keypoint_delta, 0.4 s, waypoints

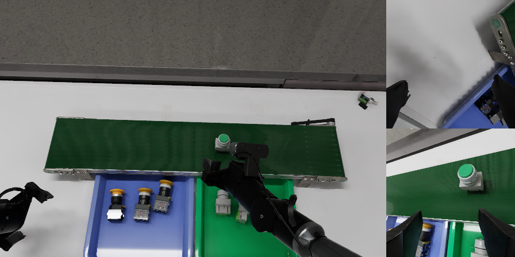R 76 736 311, -37 61 70, 90 41 12, 66. L -339 778 203, 19 93 31, 57 -36 74, 99. Camera 871, 2 88 48, 100 -2 0

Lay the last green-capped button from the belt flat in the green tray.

R460546491578461572603407544 L500500500503498503497502497
